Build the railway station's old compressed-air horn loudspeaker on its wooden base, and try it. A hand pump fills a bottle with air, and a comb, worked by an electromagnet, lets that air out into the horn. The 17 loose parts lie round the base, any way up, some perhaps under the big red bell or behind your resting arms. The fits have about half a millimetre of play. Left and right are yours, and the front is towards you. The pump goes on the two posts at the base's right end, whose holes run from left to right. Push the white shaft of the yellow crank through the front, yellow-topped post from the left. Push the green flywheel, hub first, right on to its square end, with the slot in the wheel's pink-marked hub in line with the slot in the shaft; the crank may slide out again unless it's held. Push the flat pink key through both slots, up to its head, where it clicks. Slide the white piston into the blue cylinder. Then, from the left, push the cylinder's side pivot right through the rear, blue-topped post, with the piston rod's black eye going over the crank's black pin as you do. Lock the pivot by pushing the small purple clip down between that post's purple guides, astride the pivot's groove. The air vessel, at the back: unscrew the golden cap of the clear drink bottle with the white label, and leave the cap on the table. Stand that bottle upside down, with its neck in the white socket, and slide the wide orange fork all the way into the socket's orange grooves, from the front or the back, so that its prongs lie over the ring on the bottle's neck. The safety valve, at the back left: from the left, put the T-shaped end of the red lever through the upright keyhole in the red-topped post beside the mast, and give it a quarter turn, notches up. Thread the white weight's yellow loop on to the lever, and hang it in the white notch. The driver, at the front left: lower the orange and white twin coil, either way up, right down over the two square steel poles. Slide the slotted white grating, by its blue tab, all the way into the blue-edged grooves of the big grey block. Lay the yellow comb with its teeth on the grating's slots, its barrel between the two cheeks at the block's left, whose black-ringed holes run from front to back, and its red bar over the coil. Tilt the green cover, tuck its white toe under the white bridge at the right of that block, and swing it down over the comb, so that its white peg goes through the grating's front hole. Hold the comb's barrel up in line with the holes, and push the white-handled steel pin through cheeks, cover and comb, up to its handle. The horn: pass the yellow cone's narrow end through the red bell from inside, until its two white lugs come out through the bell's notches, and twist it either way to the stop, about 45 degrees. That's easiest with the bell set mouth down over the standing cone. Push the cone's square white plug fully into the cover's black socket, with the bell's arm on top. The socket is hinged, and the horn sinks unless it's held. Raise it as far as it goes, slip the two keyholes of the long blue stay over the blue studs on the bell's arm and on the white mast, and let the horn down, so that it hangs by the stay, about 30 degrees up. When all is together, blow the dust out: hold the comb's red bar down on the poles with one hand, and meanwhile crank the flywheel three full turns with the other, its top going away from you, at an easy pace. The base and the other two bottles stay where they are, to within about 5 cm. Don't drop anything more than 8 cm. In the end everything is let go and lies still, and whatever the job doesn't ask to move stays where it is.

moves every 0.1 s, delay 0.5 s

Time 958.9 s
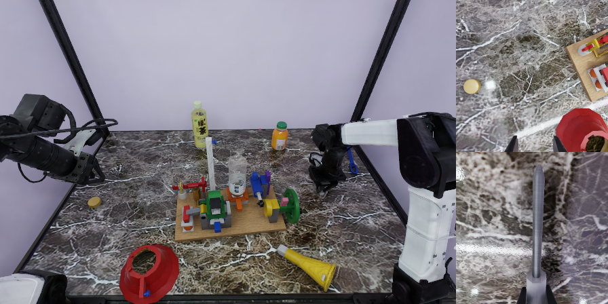C541 R578662382500600502600500507014 L416612353521588542595491471030

R500505499
R500505498
R500505498
R500504498
R500503499
hold
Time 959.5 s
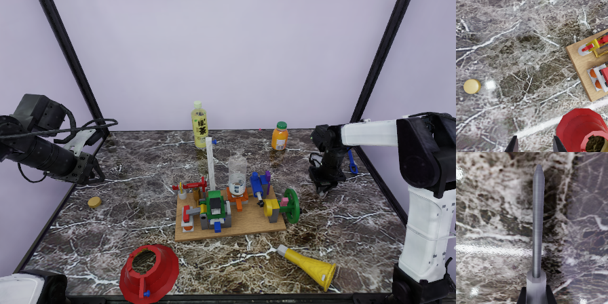C541 R578663382500600502600500507014 L416612353521588542595491471030

R500500500500501500521
R500500500500501500521
R500500500500501500519
hold
hold
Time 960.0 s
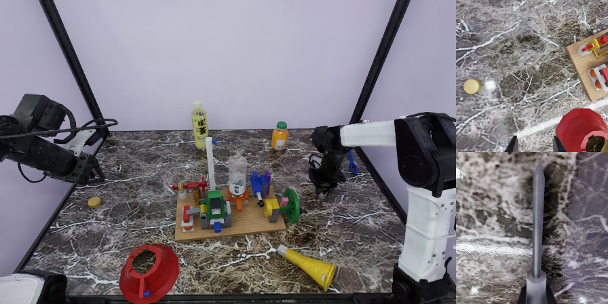C541 R578664382500600501600500507014 L416612353521588542595491471030

hold
hold
hold
hold
R501498500
